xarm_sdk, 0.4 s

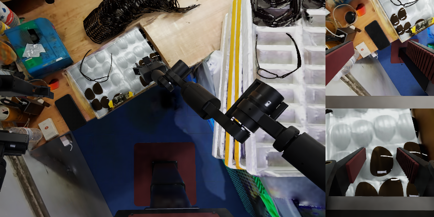R 571 105 34, 48 28 -83, 42 -91 -7, 56. L 372 453 308, 0 -3 -100, -3 -100 3, 86. Camera 225 29 1141, 11 -1 -99, -2 -100 1
right.set_servo_cartesian([571.2, 105.2, 33.8, -175.4, -33.6, 22.1])
right.set_gripper_position(560)
left.set_servo_cartesian([372.0, 453.3, 307.5, 178.2, -0.3, -1.7])
left.set_gripper_position(850)

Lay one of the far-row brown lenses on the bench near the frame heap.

right.set_servo_cartesian([570.5, 106.2, 33.7, -175.6, -33.6, 22.9])
right.set_gripper_position(490)
left.set_servo_cartesian([371.9, 453.2, 307.5, 178.3, -0.3, -1.8])
